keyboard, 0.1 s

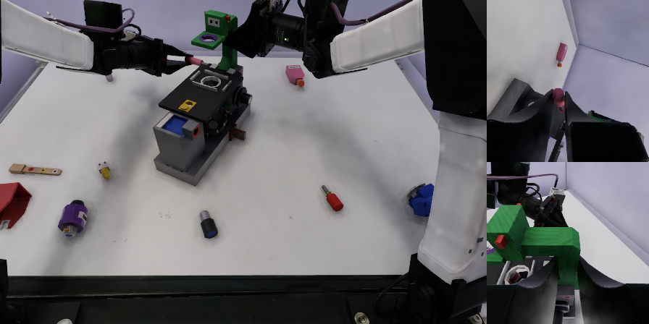R -15 282 585, -90 0 43, 43 2 90, 24. L -132 366 637, 61 37 70, 17 -92 34, 15. Camera 483, 2 76 65, 100 -3 0

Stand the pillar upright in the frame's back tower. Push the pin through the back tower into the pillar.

R> x24 L> d9 s4 x15
